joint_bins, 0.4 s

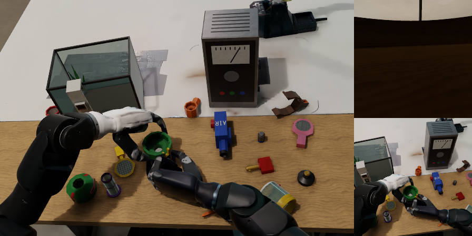R joints -34 -20 56 22 -141 19 -36, 436 33 33, 81 55 -21, -56 83 1, 47, tips -18 69 182, -20 138 190, -26 87 129, -44 91 126, -64 96 121. L joints -34 12 -20 -13 59 22 -65, 435 39 77, -16 -47 -87, 94 -35 1, 62, tips 9 83 159, 8 170 163, 19 114 109, 36 109 105, 54 114 103. Camera 12 -189 710, 60 23 -76, 19 -97 -14

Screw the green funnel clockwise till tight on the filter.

128 128 128 128 128 128 128 0 128 128 128 128 128 128 128 128 128 128 128 128 128 128 128 111 144 129 168 73 61 138 58 128 128 128 128 128 128 128 128 128 128 128 128 128 128 128
